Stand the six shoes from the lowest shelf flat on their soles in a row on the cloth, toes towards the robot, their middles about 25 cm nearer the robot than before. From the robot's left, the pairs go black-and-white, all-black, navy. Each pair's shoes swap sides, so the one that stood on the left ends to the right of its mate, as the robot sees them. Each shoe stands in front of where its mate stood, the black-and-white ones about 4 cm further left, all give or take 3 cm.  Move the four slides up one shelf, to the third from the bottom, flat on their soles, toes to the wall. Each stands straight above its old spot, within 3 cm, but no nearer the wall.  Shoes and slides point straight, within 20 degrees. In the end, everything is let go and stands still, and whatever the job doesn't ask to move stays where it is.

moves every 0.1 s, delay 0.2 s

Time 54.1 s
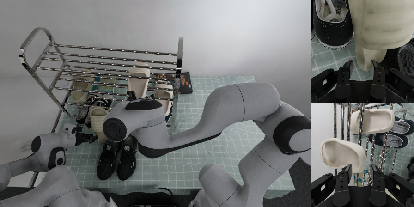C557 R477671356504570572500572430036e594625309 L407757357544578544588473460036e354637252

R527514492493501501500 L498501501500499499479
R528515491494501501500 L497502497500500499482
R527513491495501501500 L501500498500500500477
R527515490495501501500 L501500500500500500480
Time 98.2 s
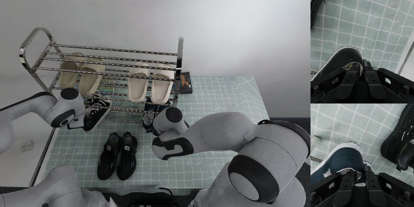C557 R495737357473593525410485459010e566608277 L392738366480598505405481477006e363626263

L500499502
hold
hold
hold
R496497487497500501490 L495497487498500503494
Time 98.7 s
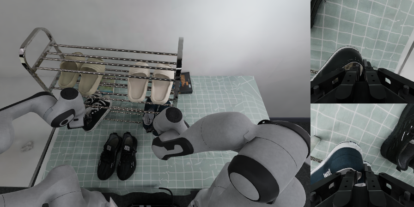C557 R495737357473593525410485459010e568608276 L392737366480598505405482477006e363626261

R492495474494500502490 L490494472495500505494
R490493464492499502490 L488493462493499506494
R495495479495500501490 L494495477496499502494
R496494482496500501490 L494492480497500501494
R493491477496500501490 L493487475495500502494
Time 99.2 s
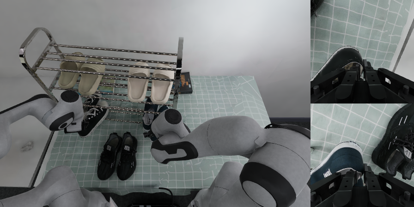C557 R492735346471594517411479460010e573608272 L387735355473596498406474477006e364626254

R490487466494500501490 L489484464494500503494
R494491479496500501490 L494490477497500501494
R496492482497500501490e506501484 L495490479498500500494
R495490478496500501490e507501481 L494486475496499501494
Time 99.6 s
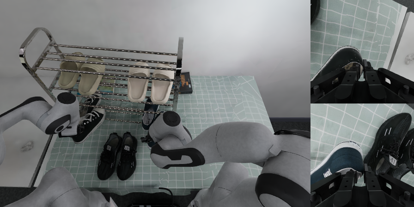C557 R489731337469594511411476461010e579608267 L384731345471595493407470479006e364629244

R492485468495499500490 L491481467495499501494
R496489481497499500490 L494488479
R500484478497498498490 L495483476500496495494
R501477468496496496490 L495473468502492492494
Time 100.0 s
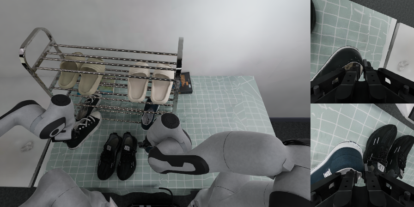C557 R486726328468595506412473461010e584610260 L381725335470595488407468480006e365635231

R505466465496495493490e524512462 L493470469503490490494
R510467476497495492490e515511463 L494479479504491490494
R512476485498495491490 L501488490503493492494
R512475486498493492490 L503484491503493492494
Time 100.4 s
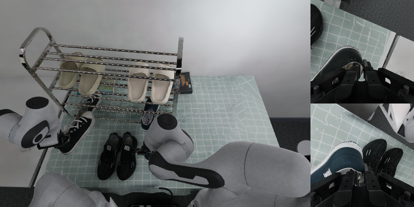C557 R488716316476597499413478456010e592613252 L378716325485598488408482466006e367646216

R515472485499492490490 L499482487504491490494
R515474489499494491490e501506480 L497485488503492491494
R514474490499493491490e496505481 L499493494502479497494
R517474489498492490490 L503499499500464502494e515485498
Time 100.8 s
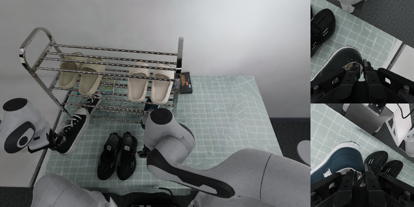C557 R493705310488599495416487448010e595616245 L378709321499600492411495455006e370651209

R515474489498494491490 L503501501500466504494
R507485494500474498490 L501500500500461503494
R502499499500452503490 L500499499501450503494
R501504501499447504490 L499500500500447505494
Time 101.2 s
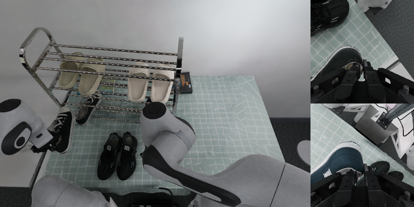C557 R498695306499600493430494429010e596617243 L379709321500600492449493414006e378646207

R501500502500448504490 L502500500500448505494
R499499500500447504491 L503500500500447504494
R500499500500447504491 L501499499501447504494
R501500500500448504491 L500500499500447505494
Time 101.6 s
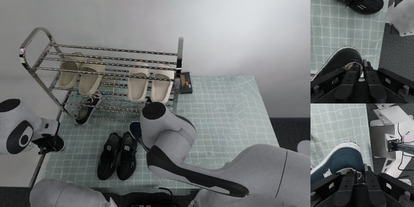C557 R498696306499600492505492400010e601617251 L379709321500600492528493404006e391637207

R501499501500447505491 L501501500500447505494
R501499500500447505491e517507534 L502503512501464502494
R501499500499447504491e516508537 L502505523503480499494
R499509511500464500491 L503507528503485498494
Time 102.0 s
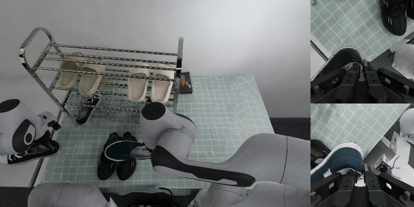C557 R498696306499600493576496436009e606618261 L378709322500600493584496446006e402629211

R497517524502481497491 L502507525502485497494
R497517524503491497491 L501503517502490498494
R495516520501490497491 L500503515502490498494
R497516523502486497491 L501505517502487498494
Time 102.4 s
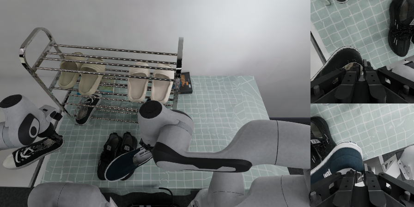C557 R498703313504600494595494469009e604617270 L380712333504600498593495464006e402622220

R497515521501490497491 L501506515501491498494e492492514
R496517520501489497491 L501507516501490498494e492492516
R496517521501484496491 L501507517502485496494
R497513517501491497491 L500506511502490498494
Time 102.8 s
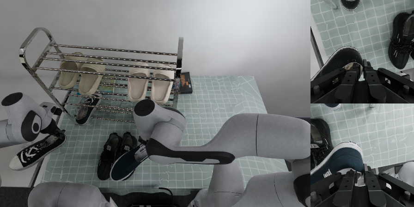C557 R497709321509600497599491487009e596613274 L381714340507600501598493480006e401618226

R496514515501491497491 L501509510501491498494
R497513515501485496491 L502508512502486497494
R499520519500483494491 L501514514501484495494
R497521519500483493491 L501516513501484495494
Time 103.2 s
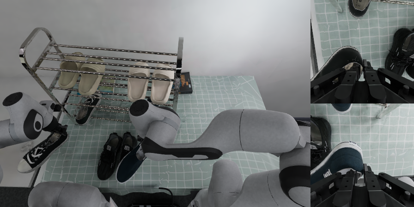C557 R497715329515599501599485506009e587611277 L381717345511599506599489498006e400616231

R497517514500483494491 L501516512501484495494
R499516512500484494491e477498507 L501517510502484495494
R500522514499484494491 L502524512501485494494
R499526516499484493491 L503528516501485494494
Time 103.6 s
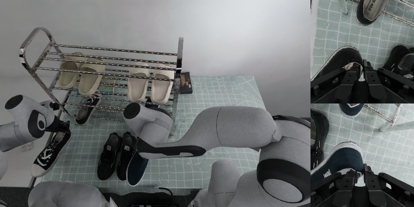C557 R497724335523597506592476531009e575609279 L381724350516598511596482522006e400612241

R498530518499488494491 L502531518500489496494
R497530518500492496491 L502530518500494498494
R497530517499494498491 L502529517500496498494
R499518510499497499491 L501517510500497498494
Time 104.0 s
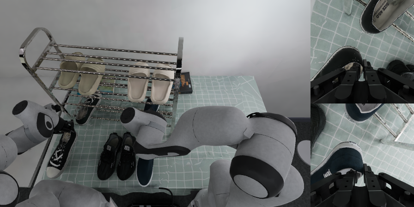C557 R497735343530595510582469548009e562609281 L382736357519597515590476537006e399609254

R499519508 L500518509
R498523509499499499491 L501521509
R499531513 L500528512500499499494
R498524510 L502522510
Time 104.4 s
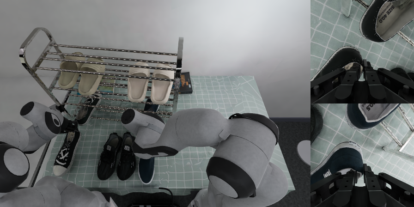C557 R497744347530595511580469551009e549610281 L382745361521596516588474540006e401608269

R499516505 L501514508
R501514502 L499512504
R501517503 L500513503
R500516501 L501513502
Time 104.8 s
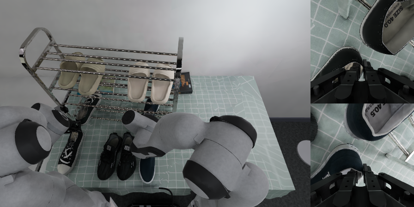C557 R497752351530595511580468551009e538613281 L383752365521596516588474541006e408609284

R500512499 L501510500
R500510499 L500508499
R501510499 L500507499
R501511499 L501508499
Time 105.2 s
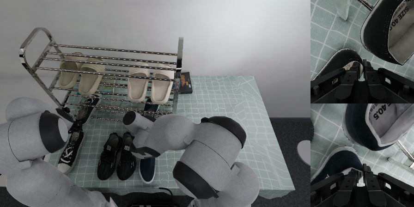C557 R496756353531595511580468551008e533616281 L383756366521597516588475540006e414611292

R501511499 L501508499
R501509499 L501507499
R501506498 L500504498
R501504497 L500502497
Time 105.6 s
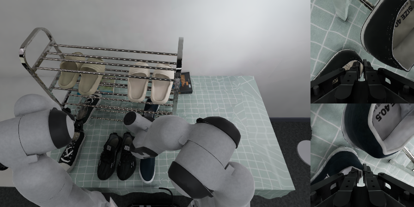C557 R496759354531595511580468551007e531617282 L383759367521597516588475540006e416612295

R501503497 L500501497
R501503497 L500501497
R501503497 L500501497
R501502497 L500501497
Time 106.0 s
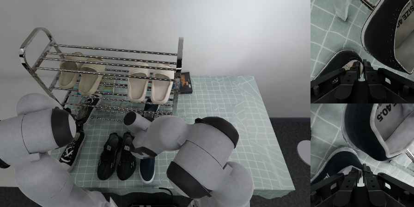C557 R496759354531595511580468551007e530617282 L383759367521597516588475540006e416612296

R501502498 L501501497
R501501498 L501501497
R501501499 L501501497
L501501497
L501501497
L500501497
L500501497
L500501497
L500501497
R500500498500499500522 L500501497500500500522
R500500498500499500522 L500501496500500500522
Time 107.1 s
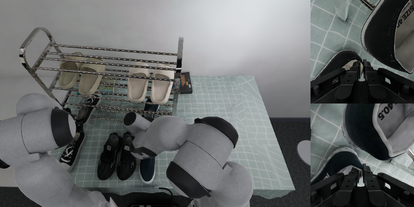C557 R497760353531594511580468551007e530617282 L383759367521597516588474540006e416612296

R500498499500500500520 L500499497500499500521
R498495502501500500511 L500496501500499500512
R491475501 L496476499
R486457497 L491458494
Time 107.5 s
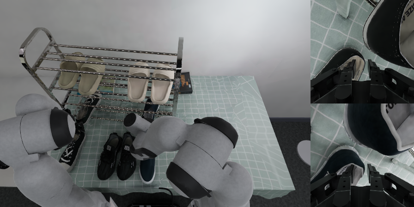C557 R497760352531594510579468552028e532616282 L383759366521597516588474541028e413611291

R484447494500502502500 L492454492e445488420
R488451494500503503500 L491462490e460496433
R491461488501504507500 L494469491499498501500e482500451
R491464481501507511500 L498473493498496502500
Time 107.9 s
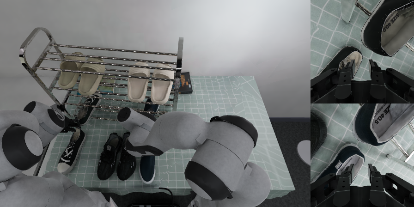C557 R491742350529595510581470551028e546612281 L380744364522596517587473541028e401608273

R495467478501508514500 L500476491498493503500
R498470481500508513500 L500476489499491503500
R496472481500508513500 L501478490499491502500
R494472480500508513500 L501481491498491502500
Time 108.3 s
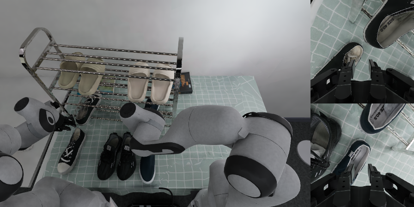C557 R487728341512599508590485541028e567609281 L379733361517597517584477549028e398609257

R497483489501524509500 L501485494498491503500
R501495498501539505500 L502487495499491503500
R500503504501543502500 L502490495500490502500
R496500501502543503500 L501492496500490502500
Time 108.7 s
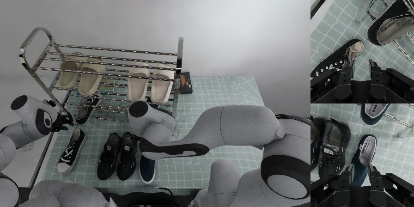C557 R486722336502600507600498507028e580609280 L380726359512598518577480560028e400610248

R499497501502543504500 L501494498499491503500
R500497502502543504500 L502496500499491503500
R499499502501543504500 L502497501500490502500
R498499502501542503500 L501498501500490502500
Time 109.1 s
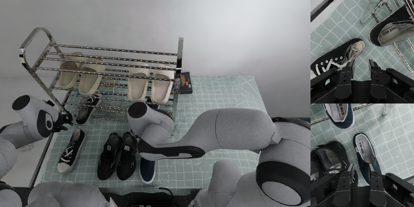C557 R486722336502600507583503444028e577608277 L381724358507598519569482570028e403610244

R498499502501542503500 L501499502500491503500
R499498502501543503500 L502498504500491503500
R499498513504530503500 L502499507501490503500
R499500525508516502500 L501500507501490502500
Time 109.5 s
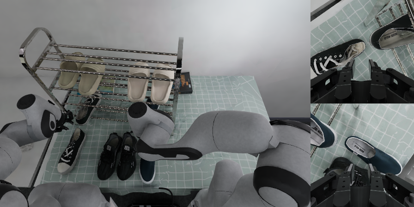C557 R485722336502600507532506405028e575608275 L382723359501598520559483579028e406610244

R499502532509512501500 L501500510501491502500
R500502530509513501500 L502500511501491502500
R499499518505507501500 L500499508500494502500
R499499516505506501500 L500500509500495502500
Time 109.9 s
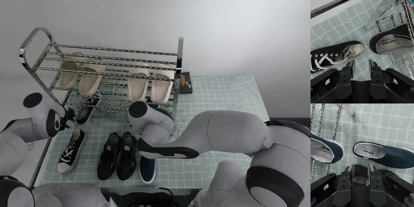C557 R486723346503599517510516402028e571608275 L383723363497598521548483586028e408609247

R500499517505508502500 L499499511501494502500
R500500521506508502500 L501500513501494502500
R499500512503504501500 L501501508500497501500
R499499510503503501500 L499499506500497501500
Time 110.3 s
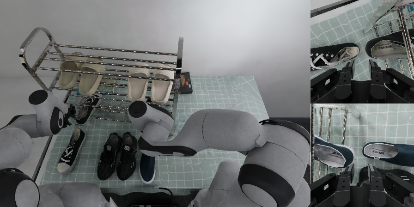C557 R486724352503597523500523403028e568608275 L384723367493597521542483589028e410608251

R499498511503504501500 L499498506501497501500
R500499512504504501500 L501500507500497501500
R499499511503504501500 L500501507500497501500
R499498510503504501500 L499500507500497501500
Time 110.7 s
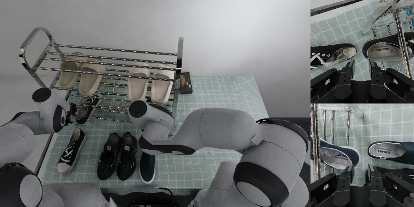C557 R486724355503597526495526403028e567608276 L384723369492597522539483591028e410607254

R499498511503503501500 L499498507501497501500
R499498510503503501500 L500499505
R499499506502502501500 L499500503
R499498504
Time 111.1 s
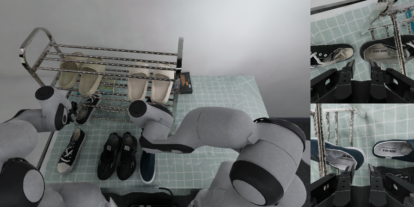C557 R486725358504596528490529405028e565608277 L385723371491597522536483592028e411607257

R499497503
R500498503
R500498503
R500498502
